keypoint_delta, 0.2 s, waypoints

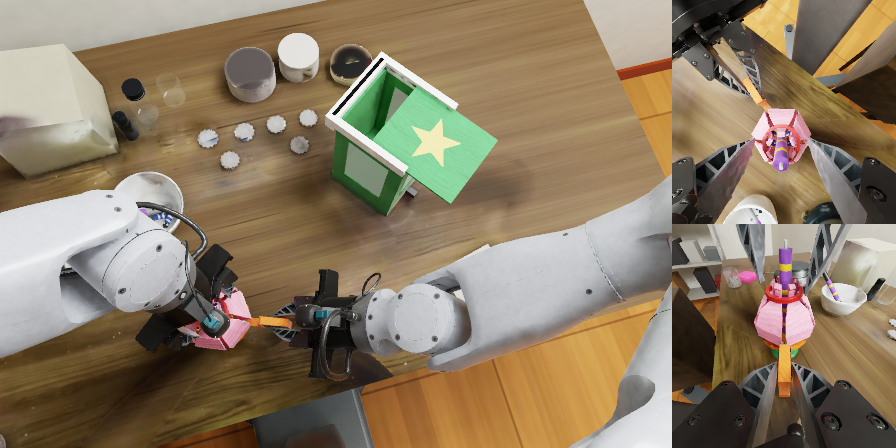R -54 777 79, -78 62 8, 10 0 100, 13. L -142 724 87, 17 98 -10, -59 2 -80, 61. Camera 870, 4 96 28, 100 -4 0

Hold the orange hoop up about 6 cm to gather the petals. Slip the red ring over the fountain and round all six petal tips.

R500511501501500512499500486 L500450499497500497502500504
